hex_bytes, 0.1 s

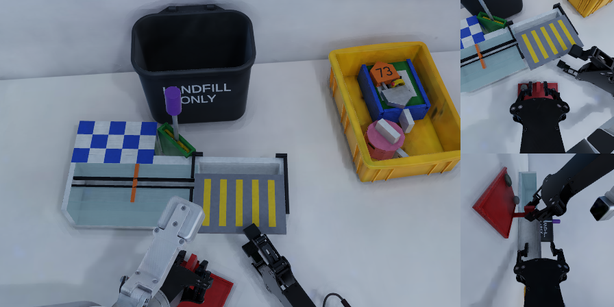R 33 674 250, -56 0 83, 0 -100 0, 59. L -58 689 226, 28 74 61, 91 0 -42, 28. Camera 744, 0 86 51, 100 0 0

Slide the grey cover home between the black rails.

8078028318008008009378008008007ED800812FFF
